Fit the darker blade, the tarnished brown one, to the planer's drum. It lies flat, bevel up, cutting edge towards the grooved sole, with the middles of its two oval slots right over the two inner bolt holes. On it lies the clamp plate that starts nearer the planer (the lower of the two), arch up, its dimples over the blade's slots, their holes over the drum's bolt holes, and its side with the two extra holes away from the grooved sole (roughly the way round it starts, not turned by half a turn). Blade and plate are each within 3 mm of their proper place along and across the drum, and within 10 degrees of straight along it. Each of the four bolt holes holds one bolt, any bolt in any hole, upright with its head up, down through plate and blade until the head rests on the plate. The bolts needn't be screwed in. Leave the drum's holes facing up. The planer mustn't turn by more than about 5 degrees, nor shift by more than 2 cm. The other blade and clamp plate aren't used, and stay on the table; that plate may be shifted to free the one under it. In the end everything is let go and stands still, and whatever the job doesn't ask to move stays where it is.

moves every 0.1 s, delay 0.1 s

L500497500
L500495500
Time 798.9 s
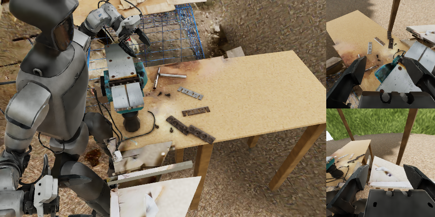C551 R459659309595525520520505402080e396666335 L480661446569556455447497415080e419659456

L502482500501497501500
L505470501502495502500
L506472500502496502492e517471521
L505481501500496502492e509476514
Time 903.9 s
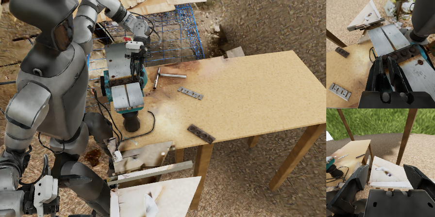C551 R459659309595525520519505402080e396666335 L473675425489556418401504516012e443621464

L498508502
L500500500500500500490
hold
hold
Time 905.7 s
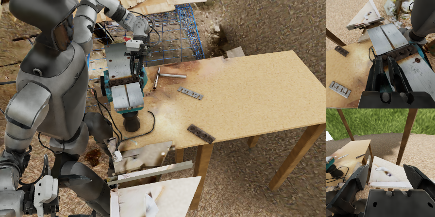C551 R459659309595525520519505402080e396666335 L472674426489557419401502515012e442620464

hold
hold
hold
L499501499
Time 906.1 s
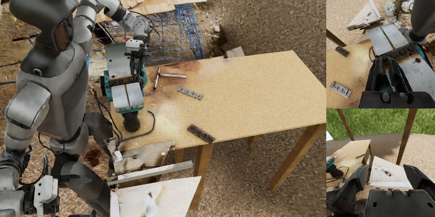C551 R459659309595525520519505402080e396666335 L472674426488557418401503516012e443620464

L499501499
L499502499
L498502499
L499503500
L499503500
L499503500
L499503501
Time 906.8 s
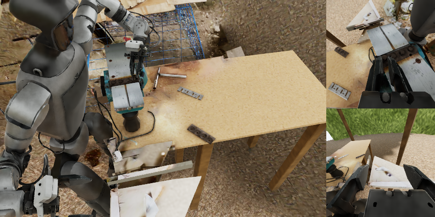C551 R459659309595525520519505402080e396666335 L472674426488556418401502516012e443621464

L499504501
L499505500
L499505500
L499505501
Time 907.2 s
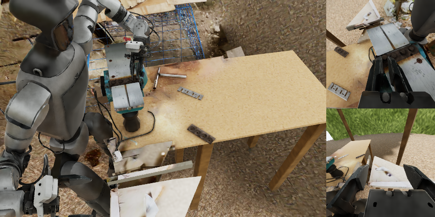C551 R459659309595525520519505402080e396666335 L472675426488556418401502516012e444621464

L499505501
L499505501
L499505501
L499505501
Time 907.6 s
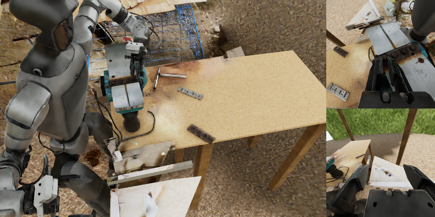C551 R459659309595525520519505402080e396666335 L472677426488556418401502516012e445621464

L499505501
L498505501
L498504501
L499502501
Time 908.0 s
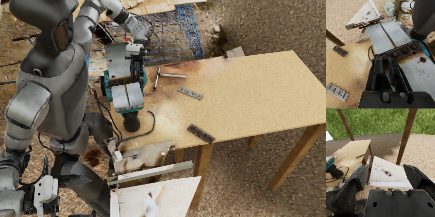C551 R459659309595525520519505402080e396666335 L472678426488556418401503516012e446621464

L499502501
L499502501
L499502501
L499501501
hold
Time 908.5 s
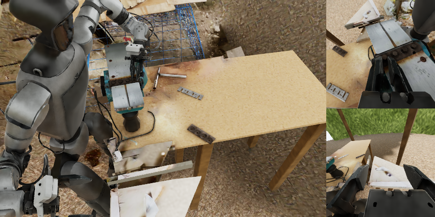C551 R459659309595525520519505402080e396666335 L472678426488557418401503516012e446622464

hold
L499500501501500501514
L499500501501500501509
L500499500501500501506
L500499500
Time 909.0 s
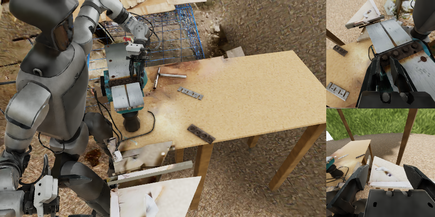C551 R459659309595525520519505402080e396666335 L472678426489557419401503515020e446621464

L500496500
L500493500
L498484505504503499512
L496476509508506499512
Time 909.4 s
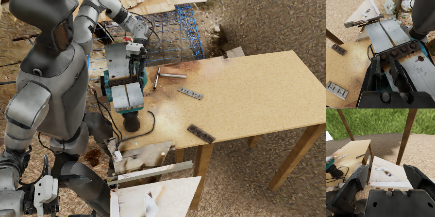C551 R459659309595525520519505402080e396666335 L472676427487559420401501517024e443621464

L498474510514510498520
L502476507517513499514
L504486503514510498509
L505495502509506498500
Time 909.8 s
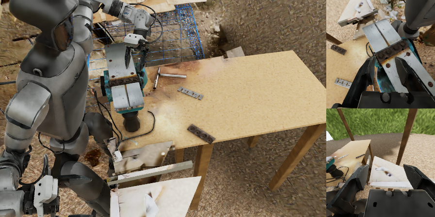C551 R459659309595525520519505402080e396666335 L472669430479571433404499528044e438619464

L503500500503503498500
L503499499
L502498498
L502498498
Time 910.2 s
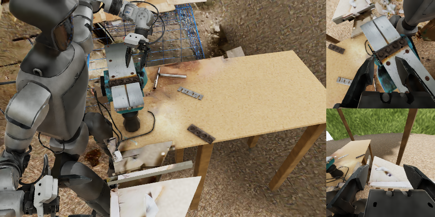C551 R459659309595525520519505402080e396666335 L472669430478574436405498530045e438619464

L502498498
L502498498
L502498499
L501498499
L501498499
hold
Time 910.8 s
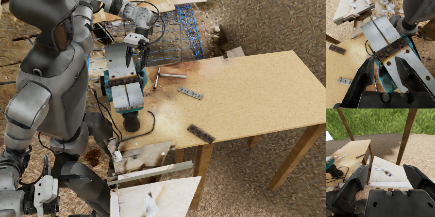C551 R459659309595525520519505402080e396666335 L472669430478574436405499531045e438619464

hold
hold
hold
hold
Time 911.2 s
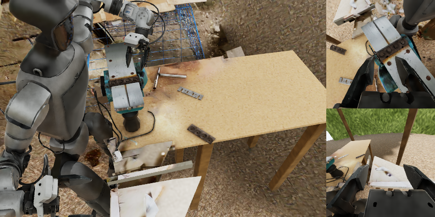C551 R459659309595525520519505402080e396666335 L472668430479574436405499531045e438619464

hold
hold
hold
hold
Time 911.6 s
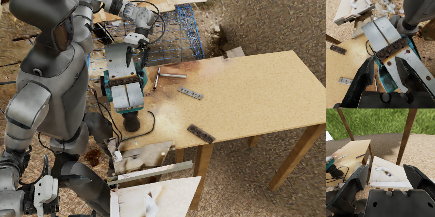C551 R459659309595525520519505402080e396666335 L472668430479574436405499531045e438619464

hold
hold
hold
hold
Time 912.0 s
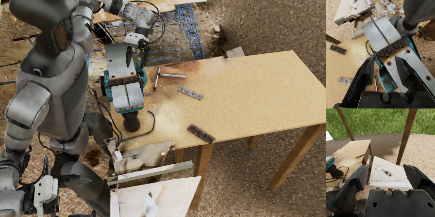C551 R459659309595525520519505402080e396666335 L472668430479574436405499531045e438619464

done
